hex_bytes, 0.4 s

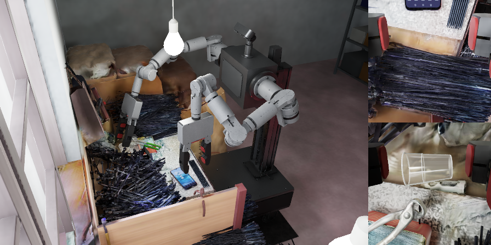R -384 1227 1594, -29 89 -34, -49 17 85, 106. L 57 1121 1249, 1 100 -3, 88 0 48, 106. Camera 1288, 0 56 83, 100 0 0

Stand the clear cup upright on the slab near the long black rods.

7FB8048017E57F778E000800800800800800800000
